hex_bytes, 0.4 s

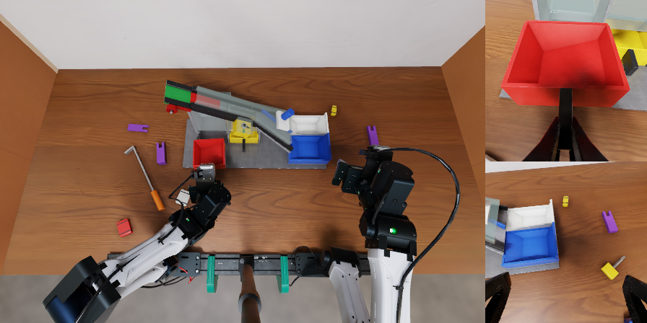R 305 655 209, 14 65 75, 98 0 -18, 96. L -113 788 220, -3 56 83, 100 -2 5, 10. Camera 891, -1 95 32, 100 1 0

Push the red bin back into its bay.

8008008008008008000006CC7DB8B57CB821846FFF
